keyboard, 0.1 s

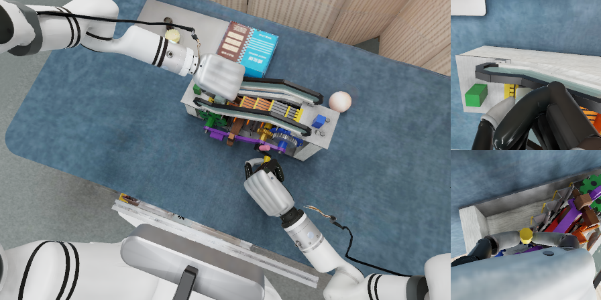R 104 633 128, 13 61 78, -87 -31 39, 13, tips 3 101 116, -8 117 143, -14 81 85, -30 80 74, -46 82 66. L -7 609 297, -3 100 -7, 95 1 -31, 27, tips 8 96 123, 27 120 144, 22 86 74, 40 82 70, 57 84 62. Camera 751, 1 97 25, 100 -1 0

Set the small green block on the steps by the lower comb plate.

R> x13 L> w1 x27
